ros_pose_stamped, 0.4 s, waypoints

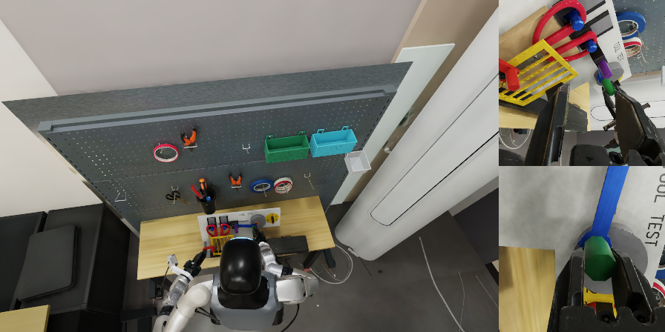R 286 -29 183, 85 30 -43, 42 9 90, 19. L 168 184 215, 88 -42 -21, -3 -50 86, 36. Camera -149 -17 1328, 57 2 -82, 4 -100 0
right_pose: {position: {x: 0.2857, y: -0.0288, z: 0.1826}, orientation: {x: 0.505, y: 0.676, z: 0.446, w: 0.297}}
right_gripper: {position: 0.0189}
left_pose: {position: {x: 0.1681, y: 0.1842, z: 0.2155}, orientation: {x: 0.738, y: 0.245, z: 0.455, w: 0.433}}
left_gripper: {position: 0.0360}

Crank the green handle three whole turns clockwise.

right_pose: {position: {x: 0.2904, y: -0.0223, z: 0.1990}, orientation: {x: 0.494, y: 0.668, z: 0.468, w: 0.301}}
right_gripper: {position: 0.0072}
left_pose: {position: {x: 0.1681, y: 0.1843, z: 0.2155}, orientation: {x: 0.738, y: 0.245, z: 0.455, w: 0.433}}
left_gripper: {position: 0.0366}
